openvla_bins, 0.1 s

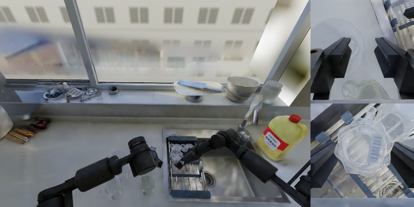R 145 335 867, -33 54 78, 65 -47 60, 66. L -13 308 766, 14 53 84, 92 25 -30, 33. Base. Camera 805, 0 -78 -63

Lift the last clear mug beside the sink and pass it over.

128 129 129 128 128 128 83 128 129 129 128 128 128 106 128 128 128
